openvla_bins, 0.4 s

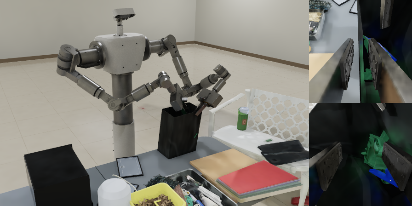R 201 50 1998, 48 66 57, -10 69 -72, 50. L 268 64 1970, -65 75 -11, -48 -29 83, 17. Camera 1020, 0 -94 -34

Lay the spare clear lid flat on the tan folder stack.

98 93 91 117 115 132 152 135 112 122 131 124 125 82
